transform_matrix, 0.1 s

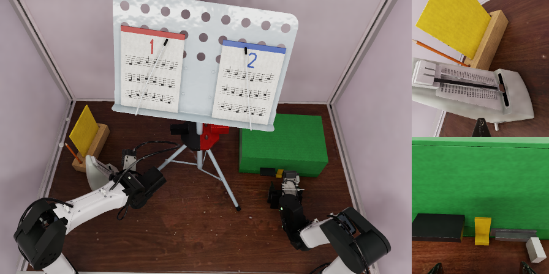R 340 -296 50, 92 -2 -38, -1 -100 3, 69. L 322 292 146, 62 61 -49, 21 -74 -64, 0. Camera -123 -12 1113, 53 0 -85, 1 -100 1
right matrix: 0.383 -0.014 0.924 0.340 0.018 -1.000 -0.023 -0.296 0.924 0.025 -0.383 0.050; gripper: 0.069
left matrix: 0.755 0.211 0.621 0.322 -0.294 -0.737 0.608 0.292 0.587 -0.642 -0.494 0.146; gripper: 0.000

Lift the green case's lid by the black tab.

right matrix: 0.400 -0.059 0.915 0.347 -0.009 -0.998 -0.060 -0.266 0.916 0.016 -0.400 0.063; gripper: 0.084
left matrix: 0.755 0.211 0.621 0.322 -0.294 -0.738 0.608 0.292 0.586 -0.641 -0.495 0.145
